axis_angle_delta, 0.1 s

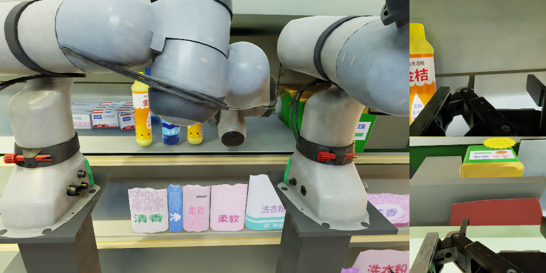R 141 -517 411, 50 -2 -86, 1 100 -1, 88. L 499 -156 144, 97 -9 23, -9 -100 -3, 68. Camera -533 0 369, 92 -6 -38, -5 -100 2

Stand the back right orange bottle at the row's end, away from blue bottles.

left position: 1.2 1.0 -0.3; rotation: -0.95 0.17 0.25 2.1; gripper: 6.8
